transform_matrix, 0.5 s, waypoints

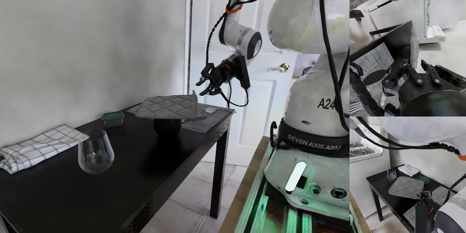R 363 -221 156, 31 87 -38, 24 32 92, 38. Camera 43 452 334, 51 -77 -37, -83 -55 0
matrix: -0.920 0.236 0.314 0.363 0.378 0.316 0.870 -0.221 0.106 0.919 -0.380 0.156; gripper: 0.038

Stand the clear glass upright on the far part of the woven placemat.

matrix: -0.961 0.209 0.181 0.391 0.276 0.680 0.679 -0.108 0.019 0.703 -0.711 0.215; gripper: 0.083
